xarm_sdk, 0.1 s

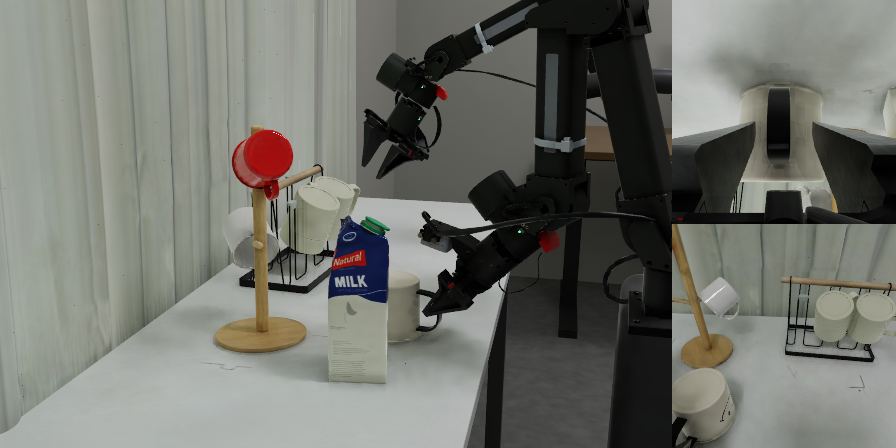R 511 -233 179, 51 12 -85, 77 -50 40, 45. L 302 163 55, 71 -10 -70, 13 99 0, 42. Camera 75 1302 465, 31 -92 -24, -95 -32 0
right.set_servo_cartesian([510.9, -233.4, 179.2, 155.0, -20.5, 66.6])
right.set_gripper_position(455)
left.set_servo_cartesian([302.0, 162.6, 55.0, -179.6, 45.4, 172.6])
left.set_gripper_position(431)

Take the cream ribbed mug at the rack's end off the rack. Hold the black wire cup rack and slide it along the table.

right.set_servo_cartesian([510.9, -233.4, 179.2, 155.1, -20.5, 66.6])
right.set_gripper_position(456)
left.set_servo_cartesian([300.2, 163.2, 56.4, -179.5, 45.4, 172.9])
left.set_gripper_position(429)
